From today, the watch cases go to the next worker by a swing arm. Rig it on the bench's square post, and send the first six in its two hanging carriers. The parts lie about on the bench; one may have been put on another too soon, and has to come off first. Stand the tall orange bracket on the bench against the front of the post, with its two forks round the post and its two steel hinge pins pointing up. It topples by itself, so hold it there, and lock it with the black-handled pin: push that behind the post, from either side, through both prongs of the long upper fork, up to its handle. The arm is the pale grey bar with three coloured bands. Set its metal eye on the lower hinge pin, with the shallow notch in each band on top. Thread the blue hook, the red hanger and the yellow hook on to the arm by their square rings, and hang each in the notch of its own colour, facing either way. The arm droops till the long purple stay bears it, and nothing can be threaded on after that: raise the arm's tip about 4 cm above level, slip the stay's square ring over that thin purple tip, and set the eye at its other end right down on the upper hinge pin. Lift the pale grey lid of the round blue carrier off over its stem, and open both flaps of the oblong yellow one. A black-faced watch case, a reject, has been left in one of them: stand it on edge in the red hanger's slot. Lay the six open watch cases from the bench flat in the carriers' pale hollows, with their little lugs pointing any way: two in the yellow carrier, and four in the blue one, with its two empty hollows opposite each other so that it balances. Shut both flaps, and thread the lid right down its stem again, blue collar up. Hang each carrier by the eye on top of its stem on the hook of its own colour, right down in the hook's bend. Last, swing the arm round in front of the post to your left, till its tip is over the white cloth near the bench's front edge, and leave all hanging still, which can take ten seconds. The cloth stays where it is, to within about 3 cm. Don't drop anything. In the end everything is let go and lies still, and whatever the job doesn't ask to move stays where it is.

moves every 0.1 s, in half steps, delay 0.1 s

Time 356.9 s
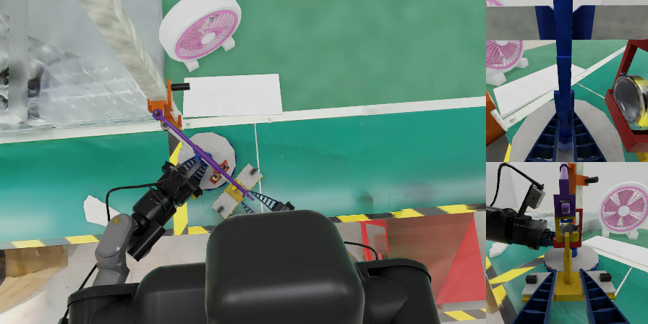C581 R502767272425509565565500576031e580713187 L478771302562522575577500436014e422719195

L518500520
L513492512
L506484503
L502480498
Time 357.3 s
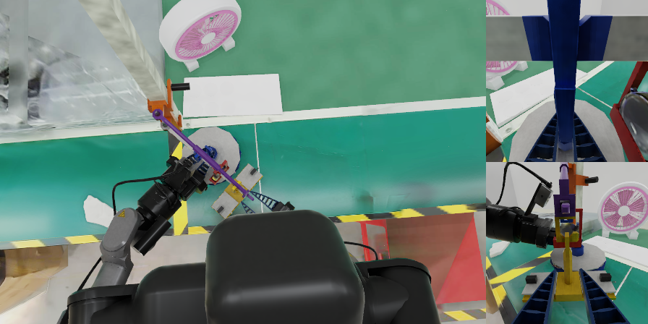C581 R502767272425509565565500576031e580713187 L480770305562522575577500437014e421719197

L501480496
L501482496
L501482496
L502490496
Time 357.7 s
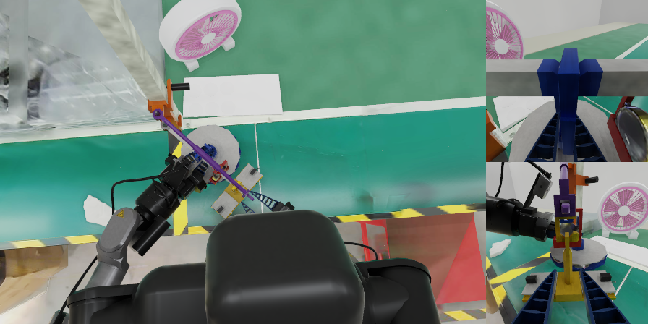C581 R502767272425509565565500576031e580713187 L480766305562522575577500437014e418718197

L502498496
L497502490
L492502485
L491502489
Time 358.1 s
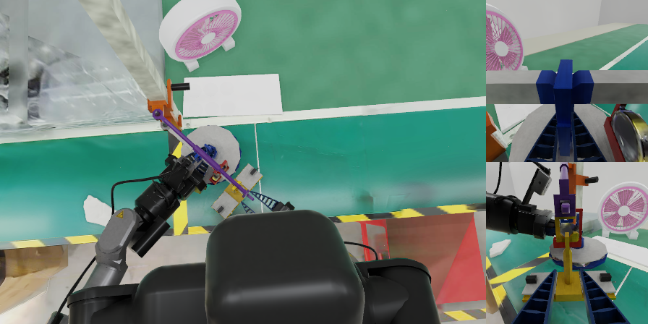C581 R502767272425509565565500576031e580713187 L480765304562522575577500436014e417717196

L491502491
L491500491
L489502489
L491500491
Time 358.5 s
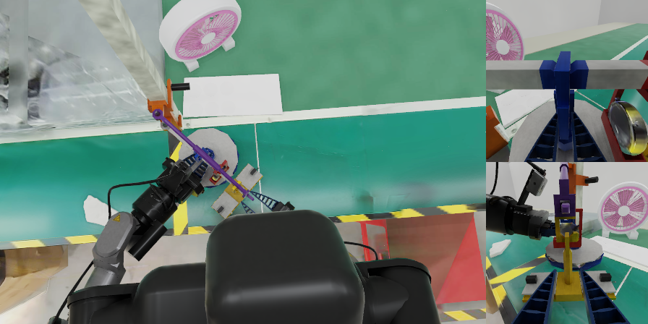C581 R502767272425509565565500576031e580713187 L479765302562522575577500436014e417716194

L491500491
L493500491
L493502491
L495500493
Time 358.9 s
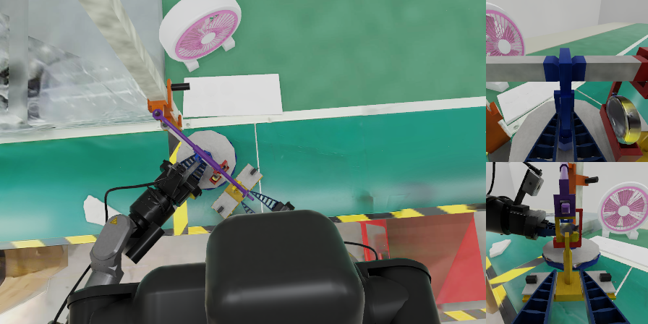C581 R502767272425509565565500576031e580713187 L477765300562522575577500436014e417716193

L495500495
L495502495
L495504493
L495504493
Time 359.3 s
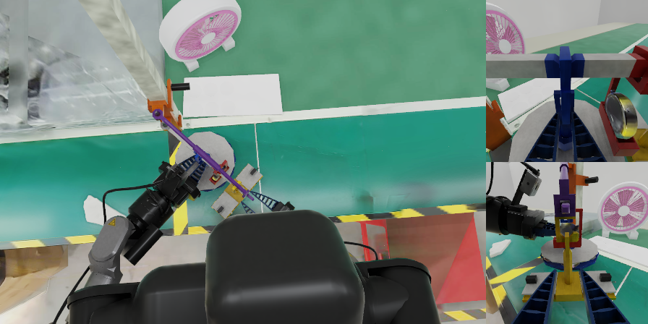C581 R502767272425509565565500576031e580713187 L476765300562522575577500436014e417715192

L497504496
L496506498
L498508498
L498508498
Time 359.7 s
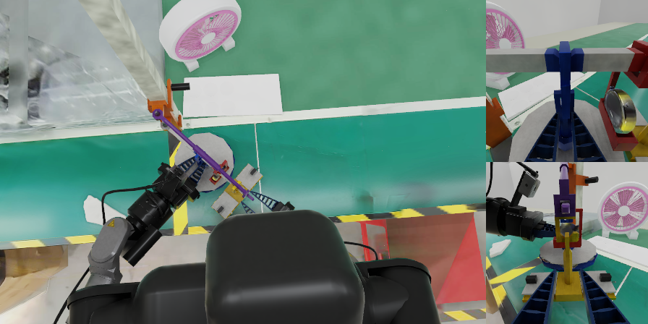C581 R502767272425509565565500576031e580713187 L476766299562522575577500436014e417715191

L498508498
L498508500
L498506500
hold
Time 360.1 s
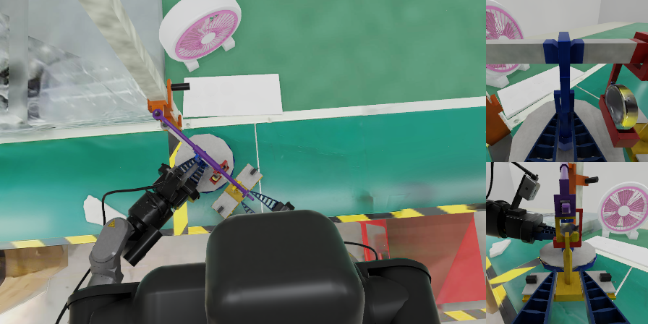C581 R502767272425509565565500576031e580713187 L476767299562522575577500436014e418716191

hold
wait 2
L500502500500498500519
L500502500500498500519
L498502498500500500514
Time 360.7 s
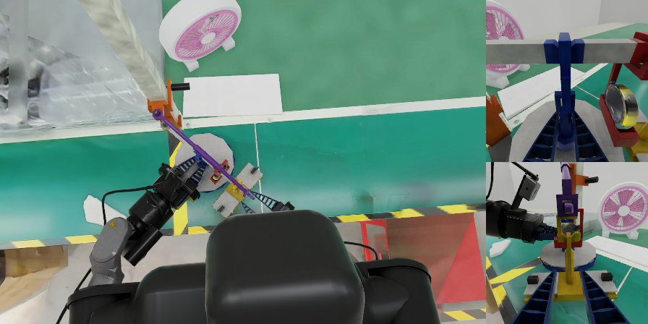C581 R502767272425509565565500576031e580713187 L476767299562522575577500437024e419716191

L498502498
L498504498
L498504498
hold
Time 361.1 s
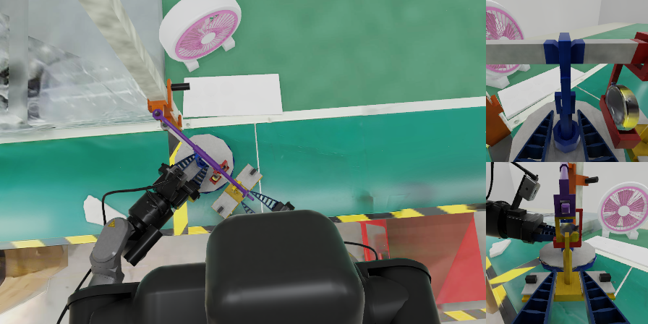C581 R502767272425509565565500576031e580713187 L476767299562522575577500436031e419716191

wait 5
L486496484e496492483
L463488455e489474456
L456486448e488470450
L476494471e493482473
